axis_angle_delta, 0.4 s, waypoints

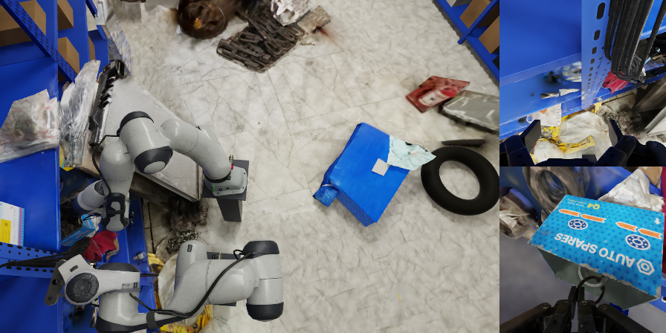R 628 51 194, 74 26 -62, -58 70 -40, 7. L 345 299 380, 45 -1 -89, 0 -100 2, 87. Camera -212 270 1443, 3 -39 -92, -100 -8 0

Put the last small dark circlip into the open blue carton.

right position: 3.7 0.7 -2.6; rotation: -0.64 -0.77 -0.04 1.1; gripper: 0.0
